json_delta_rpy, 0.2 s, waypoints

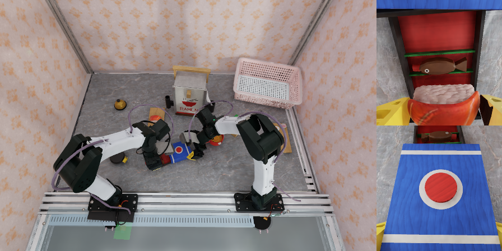R 240 2 27, -26 72 -64, 94 33 0, 78. L 181 149 45, -1 -1 -100, -93 -37 1, 60. Camera -165 -1 939, 50 -1 -86, 0 -100 1

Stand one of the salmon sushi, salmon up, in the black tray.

{"right": {"position": {"x": 0.6, "y": -0.1, "z": -0.5}, "rotation": {"roll": -0.3, "pitch": -0.1, "yaw": 0.1}, "grip": 0.74}, "left": {"position": {"x": -1.0, "y": 5.8, "z": -16.5}, "rotation": {"roll": 2.4, "pitch": 0.5, "yaw": 1.2}, "grip": 0.59}}
